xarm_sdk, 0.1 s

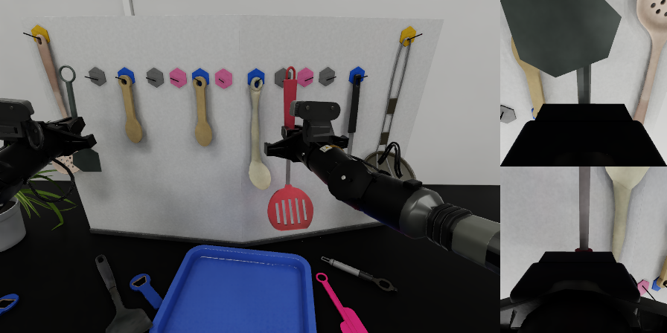R 517 -124 379, 98 19 3, -19 98 -1, 21. L 543 331 396, 98 -13 18, 14 99 -1, 11. Camera 1 -12 549, 90 -4 -43, -5 -100 0
right.set_servo_cartesian([517.4, -124.4, 379.2, -11.5, 88.3, -0.7])
right.set_gripper_position(211)
left.set_servo_cartesian([542.7, 330.8, 396.1, -2.7, 79.7, -10.5])
left.set_gripper_position(112)

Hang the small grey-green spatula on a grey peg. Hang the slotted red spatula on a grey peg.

right.set_servo_cartesian([525.4, -127.4, 376.0, -9.2, 88.6, 1.3])
right.set_gripper_position(0)
left.set_servo_cartesian([551.4, 327.7, 393.7, -2.8, 79.8, -11.0])
left.set_gripper_position(0)
